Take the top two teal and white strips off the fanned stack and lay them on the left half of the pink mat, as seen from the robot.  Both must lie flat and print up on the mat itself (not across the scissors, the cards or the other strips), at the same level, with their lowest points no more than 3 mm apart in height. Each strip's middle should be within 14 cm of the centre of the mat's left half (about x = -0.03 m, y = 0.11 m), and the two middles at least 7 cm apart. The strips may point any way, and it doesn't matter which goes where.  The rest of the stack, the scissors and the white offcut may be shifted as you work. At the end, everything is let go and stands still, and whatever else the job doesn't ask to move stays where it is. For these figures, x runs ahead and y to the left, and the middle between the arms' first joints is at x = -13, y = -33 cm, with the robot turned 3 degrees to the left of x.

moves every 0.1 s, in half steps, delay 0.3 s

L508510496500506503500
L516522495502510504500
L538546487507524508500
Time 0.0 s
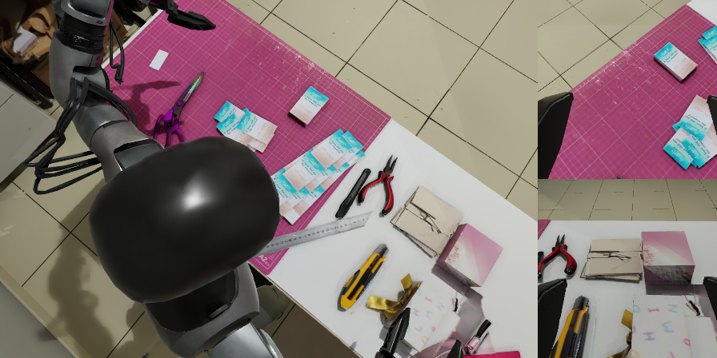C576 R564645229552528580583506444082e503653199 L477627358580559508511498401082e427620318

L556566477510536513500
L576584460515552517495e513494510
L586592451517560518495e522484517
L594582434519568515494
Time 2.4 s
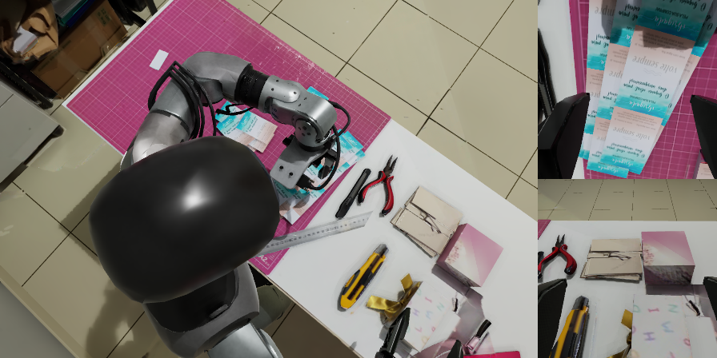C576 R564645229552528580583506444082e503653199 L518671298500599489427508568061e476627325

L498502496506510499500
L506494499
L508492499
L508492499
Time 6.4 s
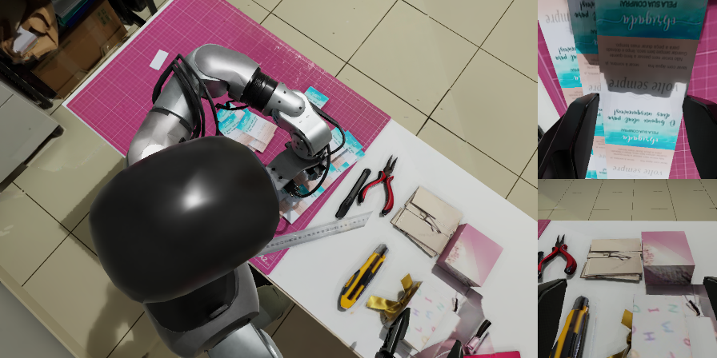C576 R564645229552528580583506444082e503653199 L519678301502600498439503579049e479623325

L501496496
L502496497
L501498498
L503498500
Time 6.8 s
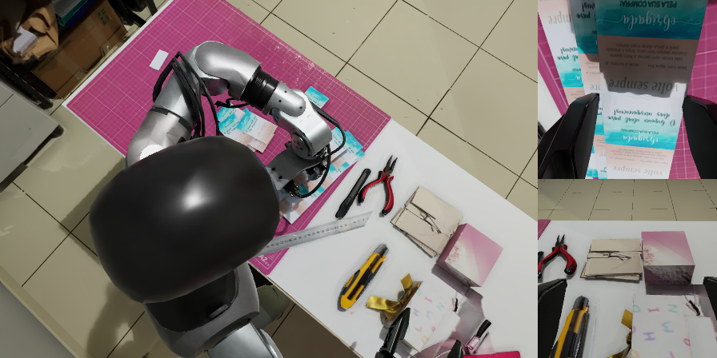C576 R564645229552528580583506444082e503653199 L519677300502600498439503579049e479622325

hold
hold
hold
hold
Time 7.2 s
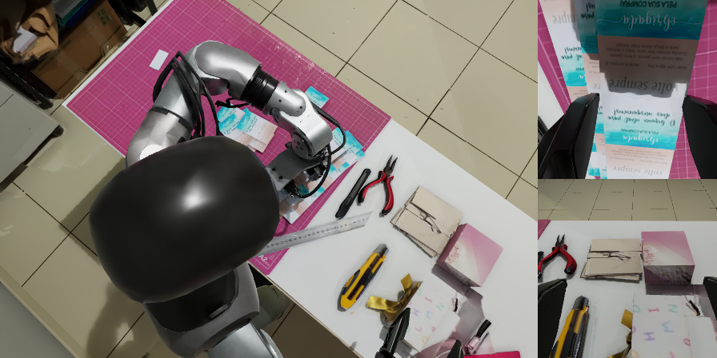C576 R564645229552528580583506444082e503653199 L519677300502600497439504579049e479621325

L496498512500492500500
L492496524500484500500
L479490557500462500500
L470486575499448502500
L456480602500430500500
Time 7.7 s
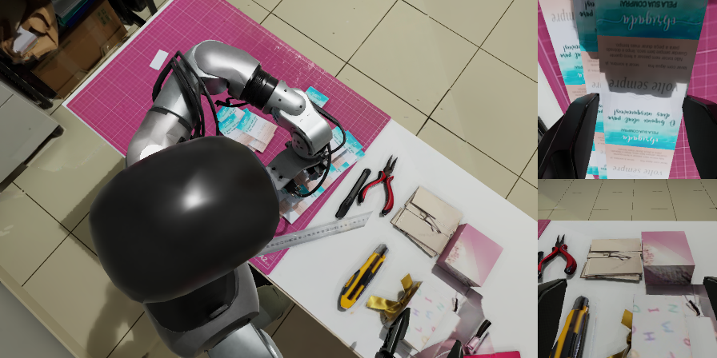C576 R564645229552528580583506444082e503653199 L519677301502600498437503577049e478621326

L449480612500422500500
L438482622500416500500
L435488619498416499500
L427492623498414499500
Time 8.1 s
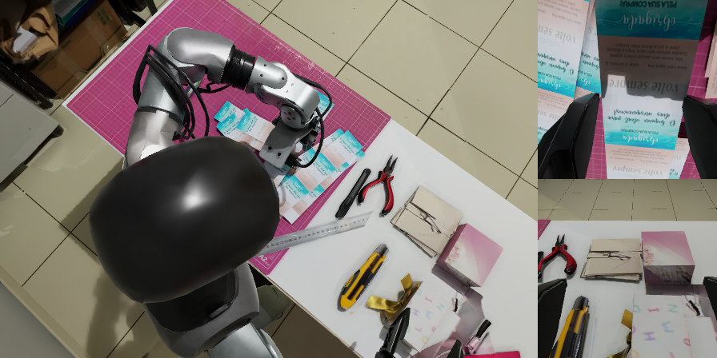C576 R564645229552528580583506444082e503653199 L512674317501600499414502552049e468618329

L423496622498414499500
L414500621500414500500
L408504618500414500500
L408508606499422502500
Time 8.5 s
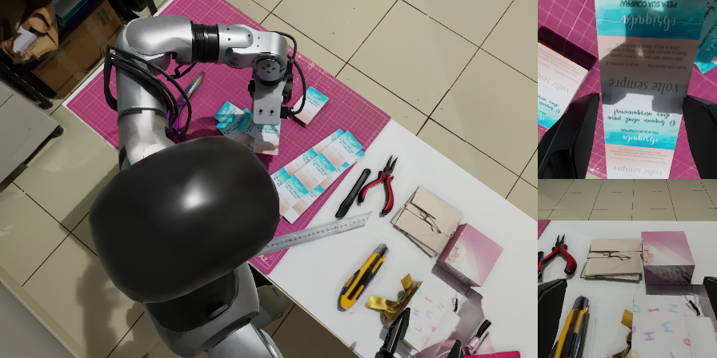C576 R564645229552528580583506444082e503653199 L500673338501600500400501504049e455613329

L411510595499428502500
L425508574500444500500
L440508555500456500500
L453508537500470503500
